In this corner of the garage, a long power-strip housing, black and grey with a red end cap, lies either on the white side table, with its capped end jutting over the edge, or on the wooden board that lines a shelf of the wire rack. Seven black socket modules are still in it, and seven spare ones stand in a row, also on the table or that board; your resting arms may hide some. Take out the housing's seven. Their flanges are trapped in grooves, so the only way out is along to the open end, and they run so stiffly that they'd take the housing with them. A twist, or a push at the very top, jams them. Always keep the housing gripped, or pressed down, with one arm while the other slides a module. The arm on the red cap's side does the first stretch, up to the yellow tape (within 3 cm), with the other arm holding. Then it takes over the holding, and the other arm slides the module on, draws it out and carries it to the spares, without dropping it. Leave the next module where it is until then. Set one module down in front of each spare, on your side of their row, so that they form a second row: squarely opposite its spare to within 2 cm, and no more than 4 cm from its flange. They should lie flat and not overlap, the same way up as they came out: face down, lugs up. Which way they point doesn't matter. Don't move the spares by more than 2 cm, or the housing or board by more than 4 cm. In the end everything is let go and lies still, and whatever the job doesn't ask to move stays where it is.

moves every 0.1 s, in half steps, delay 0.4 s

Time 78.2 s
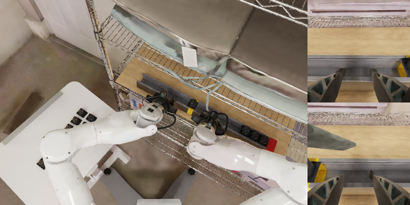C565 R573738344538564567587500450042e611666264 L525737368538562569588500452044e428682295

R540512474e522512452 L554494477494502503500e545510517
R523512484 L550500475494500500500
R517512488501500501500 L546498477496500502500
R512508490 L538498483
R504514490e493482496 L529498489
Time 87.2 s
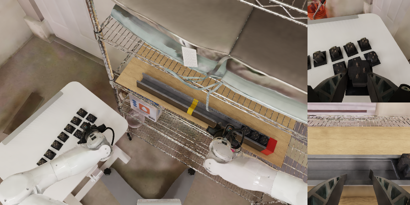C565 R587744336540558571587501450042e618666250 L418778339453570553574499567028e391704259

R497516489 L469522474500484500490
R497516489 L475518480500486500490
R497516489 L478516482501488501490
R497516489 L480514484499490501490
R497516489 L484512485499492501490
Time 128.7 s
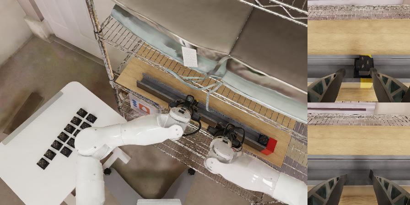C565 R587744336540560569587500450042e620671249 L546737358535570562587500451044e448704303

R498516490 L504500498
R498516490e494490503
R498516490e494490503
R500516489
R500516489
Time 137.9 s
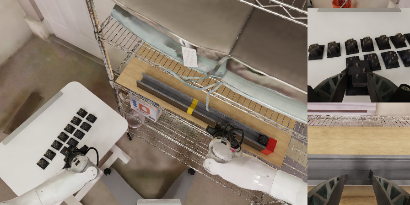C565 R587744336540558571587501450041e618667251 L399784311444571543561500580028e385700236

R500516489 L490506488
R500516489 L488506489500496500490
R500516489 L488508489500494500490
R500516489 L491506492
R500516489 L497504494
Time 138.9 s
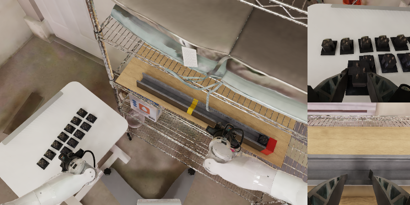C565 R587744336540558571587501450041e618667251 L394787306440571538554500584028e385699235

R500516489
R500516489
R500516489 L481512496500498500490
R500516489 L463526496500496500490
R500516489 L446538491500492500490
R500516489 L443544491500492500490
R500516489e493488502 L446540491499492501490
R500516489e490486502 L462548497
R500516489 L476556502
R500516489 L487544499
R500516489 L493524499
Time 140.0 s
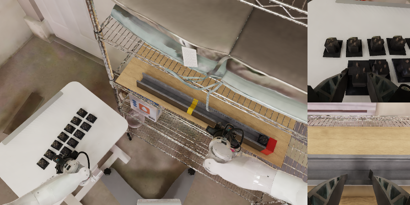C565 R587744336540558571587500450041e617666251 L383796305439571535550500587028e385700235

R500516489 L499510501500500500514
R500516489
R500516489
R500516489 L503500500500500500491
R500516489 L503500500500500500490
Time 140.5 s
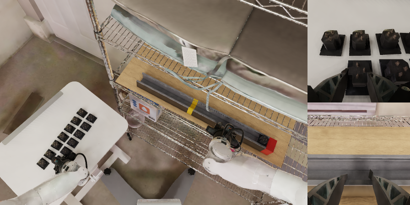C565 R587744336540558571587500450041e616665251 L380804305438570535549500587031e386702238

R500516489 L501500499500500500494
R500516489
R500516489
R500516489
R500516489 L500498500500500500508
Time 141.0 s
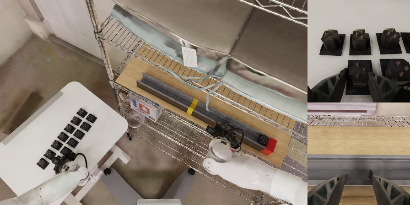C565 R587744336540558571587500450041e616665251 L380804305438570535549500587032e386702238

R500516489 L500496500500500500508
R500516489 L507474495500500500505
R500516489e494490500 L515454492500502500500
R500516489e493488502 L534444502503508500500
R500516489 L546444510503512500500
R500516489 L551442512504514498500
R500516489 L530462509504510498500
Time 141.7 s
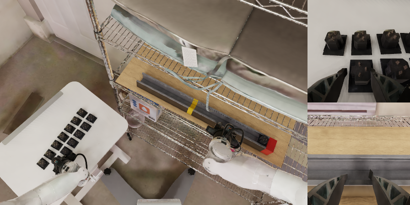C565 R587744336540558571587500450041e616665251 L381800304438570535549500587039e386701236

R500516489 L535474518504512501500
R500516489 L548474531504518501500
R500516489 L564470537506522500500
R500516489 L542478525504514501500
R500516489 L543480527503514500500
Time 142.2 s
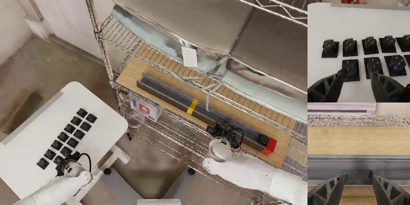C565 R587744336540558571587500450041e615663251 L390789306441569543558499582039e385698232

R500516489 L551474533504518501500
R500516489 L562468539507520501500
R500516489 L542480525503514500500
R500516489 L542480525503514500500
R500516489 L552474532504518501500
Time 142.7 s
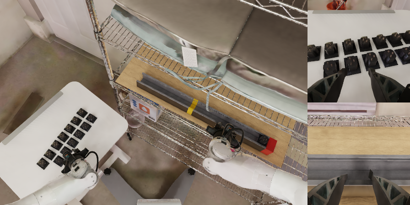C565 R587744336540558571587500450041e615663251 L403783314449567554570496571039e385699235

R500516489 L562468539507522501500
R500516489 L541478527504514501500
R500516489 L541478524503514500500
R500516489 L552474532504518501500
R500516489e494492500 L561468537506520500500
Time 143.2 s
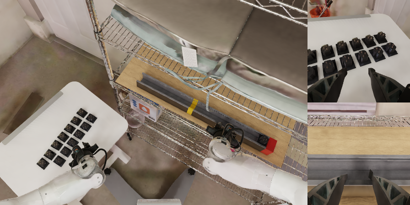C565 R587744336540558571587500450041e615663251 L416776321457564564580494560039e386701239

R500516489e494492500 L542478525504514501500e503518514
R501512490 L542478525504514501500e503520514
R500508492 L552478529503518500500
R501506493 L562470536506520500500
R501504493 L541478524504514501500
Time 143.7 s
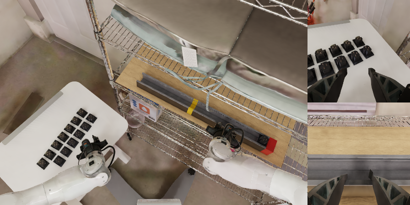C565 R587744336540558571587500450041e615662251 L428770328466561571587493548039e387703245

R500498494 L539478525504514501500
R500492497 L552472532504518501500
R500486500497500503500 L561468537506520500500
R500488500 L539478525504514501500
R501486499499500501500 L539478525504514501505
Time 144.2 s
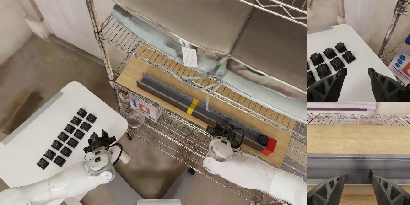C565 R587744336540560569587500450041e615662250 L439765335475559577593493535039e388707250

R504484493494500503500 L552474532504518501505
R505482491494502503500 L561468537506520500500
R504486496 L539478525504512501500
R510492493499500501500 L539478525504514501500
R518494489 L549474532504518501500
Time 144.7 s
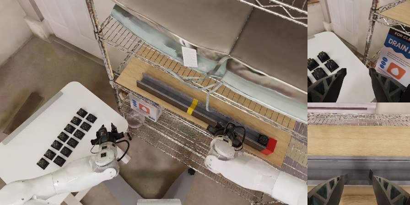C565 R587740335538563567587500451041e616662247 L452759342488556582598493520043e390709256

R521496486497500503500 L558468537504520501500
R512498490 L539478525504512501500
R518500487 L539478525504512501500
R529502480 L551474531504518501500
R536500479497500500500 L559468536506520500500e518512528
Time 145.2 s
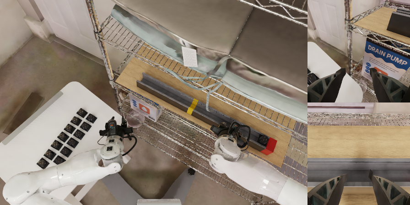C565 R590738333538565566587500450041e618664240 L465753350500553585600494504044e394710263

R524500486 L536478525504512501500e513514518
R525500485 L539480525503514500500
R532502480496500502500 L551476531504518501500
R539500479 L558468537507520501500
R529498486 L539478525504514501500
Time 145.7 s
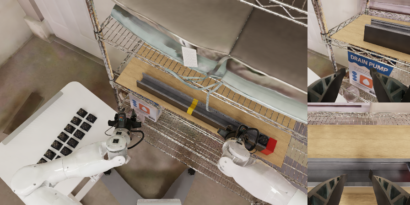C565 R597737330538566565587500450041e619664230 L476747356511550586599495491044e398711270

R528498485 L536478525503512500500
R533500482499500501500 L549476532504518501500
R540500477e471474457 L560470539506522503500
R529500483e478478474 L538480527504514501500
R531498485497500500500 L537490531503512500500e522514520
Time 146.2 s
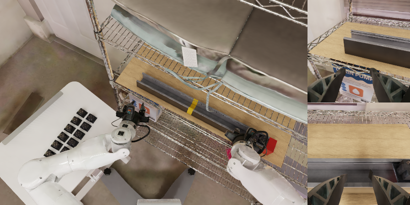C565 R604737326537567564587500450041e616661221 L488742363523547585597496476044e402712276

R535500480 L548498539504516501500e531518526
R544496478497502500500 L556500546504518501500
R526500486 L531502529501510501500
R528498488 L521512527501506501500
R530500482 L525522529503508500500
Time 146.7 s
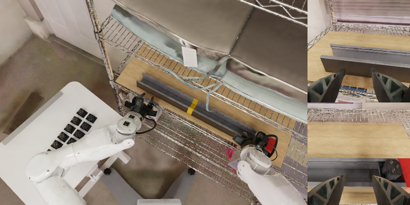C565 R612737321535569563587500451041e611657213 L501738371536544582592498461044e408712282

R533498482497502500500e475482483 L525524526501510501500
R521500489e483484495 L513516515
R515502492 L503516506
R510504493 L499520499
R508500494 L498524496
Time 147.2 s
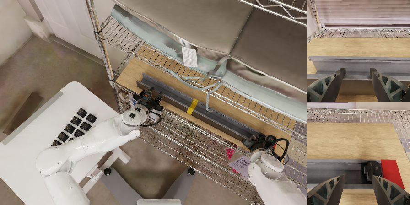C565 R619736317536570562587500450041e607656208 L509741378544542580588500452044e413714286

R507500495 L497518497
R508500497 L496520496
R507500495 L495526493e498518493
R507500495499500501500 L495530493e498518493
R507500495 L494534492
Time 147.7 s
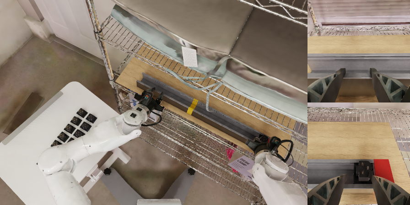C565 R622736316536570562587500450041e605654207 L510744379544541580588500452044e414715286

R506500497 L494534492
L495532493494500503500
L495532493494500503500
L494532492494500503500
L494532492493500505500
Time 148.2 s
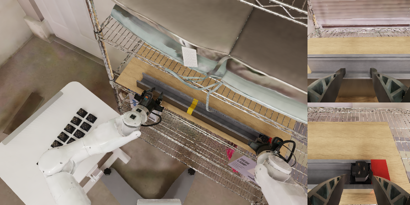C565 R623736315535571561587500450041e604654206 L510744379545539581588500452044e414717286

L494532492493500505500
L494532492493500505500
L494532492493500505500
R503506506 L494532492493500505500
R507512510 L494532492493500505500
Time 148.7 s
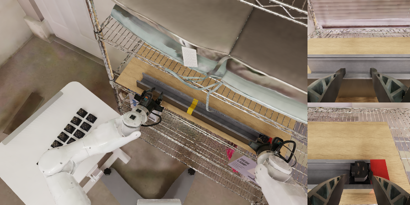C565 R623736315535571561587500450041e605654207 L510744379545538581588500452044e414717286

R512522517 L494532492493500505500
R516528521 L494532492493500505500
R516528521 L494532492493500505500
R516524518 L494532492493500505500
R510516512500500500488 L494532492493500505500
R506508505500500500488 L494532492493500505500
R486504512500500500493e502494518 L494532492493500505500
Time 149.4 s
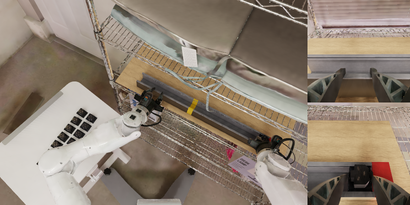C565 R626741319535571561587500450041e608656211 L510744379545538581588500452044e414717286

R468502520e507496528 L494532492493500505500
R449502529 L494532492493500505500
R438502535 L494532492493500505500
R433502537 L494532492493500505500
R433500537e515508557 L494532492493500505500
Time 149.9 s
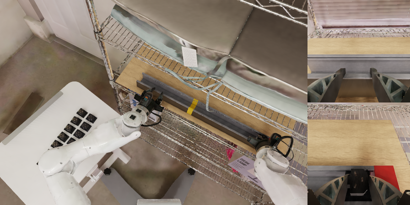C565 R625743323535571561587500450030e611657217 L510744379545538581588500452044e414717286

R432500538e510506563 L494532492493500505500
R433500537 L494532492493500505500
R433502537 L494532492493500505500
R435500538 L494532492493500505500
R436500536 L494532492493500505500
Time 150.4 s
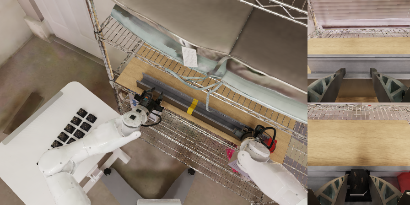C565 R609743331536571561587500450030e615660229 L510744379545538581588500452044e414717286

R436500536 L494532492493500505500
R435500538 L494532492493500505500
R438500538 L494532492493500505500
R438498538 L494532492493500505500
R438498538 L494532492493500505500
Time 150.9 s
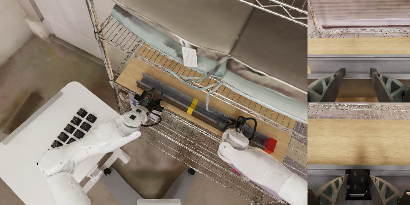C565 R593743340535571561587500450030e615661246 L510744379545538581588500452044e414717286

R438498538e471510566 L494532492493500505500
R439500536e476520565 L494532492493500505500
R436500536 L494532492493500505500
R436498536 L494532492493500505500
R438498538e465522558 L494532492493500505500
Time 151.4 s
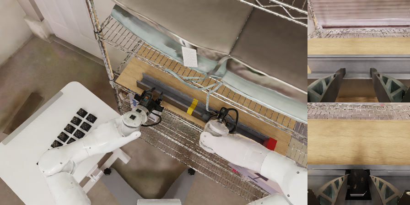C565 R577743350535571561587499451030e605658264 L510744379545538581588500452044e414717286

R438500538e468532558 L494532492493500505500
R435500538 L494532492493500505500
R439498536 L494532492493500505500
R448498533 L495532493493500505500
R472498518501502501519e488524525 L495532493493500505500
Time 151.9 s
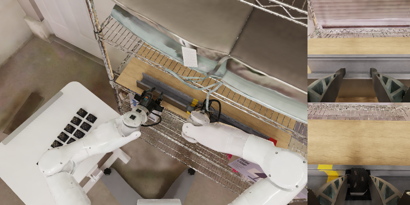C565 R561744359535571561587499450030e596662278 L510744379545538581588500452044e414717286

R492498506501502501519e509524511 L494532492493500505500
R495492487499502501512 L495522493493500505500
R486482476 L497512497493500505500
R482470461 L499490499493500505500
R481464450 L499468501
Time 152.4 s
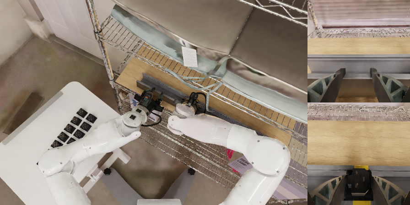C565 R552743365535571561587500450046e589664285 L510744379545538581588500452044e414717286

R514476453503500500500 L510460498496500502500
R547494459506500497500e552504464 L522462491496500502500
R565506459504500496496e559510459 L536480479490502505500
R564508461504500498500 L544486473488502508500
R564508464504500498500 L548488471485502508500e545502528
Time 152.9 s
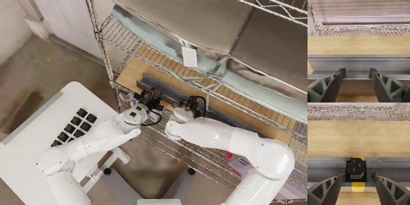C565 R550736356535570562587500450048e593663281 L510740379543543579588500452044e415715287

R537508477 L529492483490500505500e529506516
R537506477503500497500 L531494485490500505500
R553504472e532494451 L540500477485500508500
R565510462504500498500e540500436 L555490470483502509500
R539504476 L531492485492500506500
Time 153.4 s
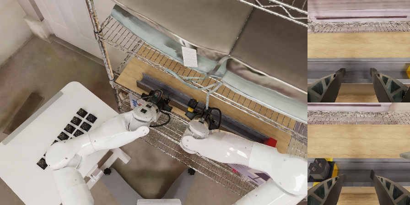C565 R565738348537567565587500450045e606665271 L519737373541553574587500451044e423713293

R537508474501500499494 L535492483494500503500
R553504472503500497494 L544498476490498505500
R559510465503502497500e540528436 L557494471489502506500
R541512473e522514452 L551496477493502505500
R525512482 L549498480
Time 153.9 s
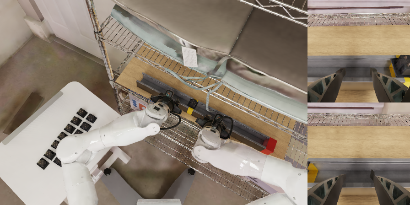C565 R577738342538563568587500451043e613666260 L528737368537564568588500452044e433711298

R517510488501500501500 L544500478496500502500
R512508492 L535498483
R504514493e491484498 L526498489
R500516494e485472508 L522500491
R498516493 L518500492499500501500e514480505
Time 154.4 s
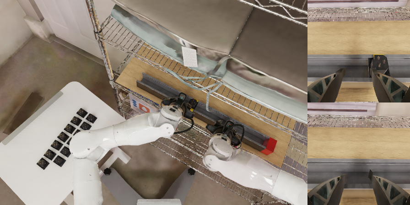C565 R587740337540560569587500450040e619670250 L541737361535569563587500451044e443709301

R498514493 L517500494e512476505
R497514494 L513498495
R498514496e489486512 L514500494
R497516494e486482512 L514498494499500501500
R498518493 L511498497
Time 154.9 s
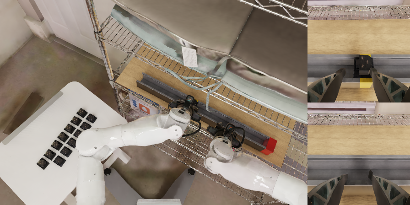C565 R587743335540561569587500450040e619668249 L546736358535570563588500452044e449707302

R498516490 L506498500e503482503
R498516490 Le499484501
R498516490
R498516490
R498516490
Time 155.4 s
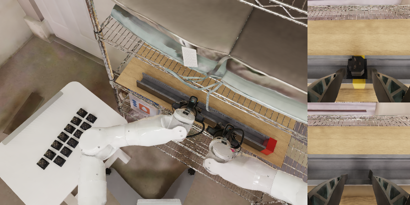C565 R587744336540559570587501450040e617666250 L549737357534571562587500451044e451705303

R498516490
R498516490
R498516490
R498516490
R498516490 L500506506
R498516490 L499512513
R498516490 L502522521
R498516490 L507530525
R498516490 L511530524
R498516490 L512528519
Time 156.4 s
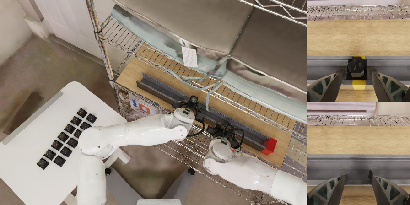C565 R587744336540559570587501450040e617666251 L549737359535570562587500452044e452704303

R498516490 L509518511499500501484
R498516490 L504510504499500501484
R498516490 L481502512500500500491
R498516490 L460502523
R498516490 L439502534
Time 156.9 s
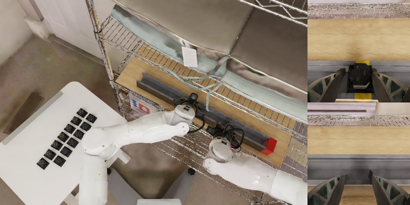C565 R587744336540559570587501450040e617666251 L551743364534571562588500452038e453706303

R498516490 L436500534
R498516490 L433498537
R498516490 L456500524
R498516490 L456500524
R498516490 L447500528
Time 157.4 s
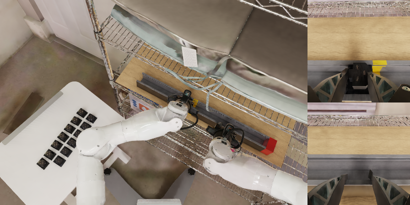C565 R587744336540559570587501450040e617666251 L541744370534571562587500452029e447706302

R498516490 L431500539
R498516490 L454500526
R498516490 L453498527
R498516490 L447498530
R498516490 L429498541
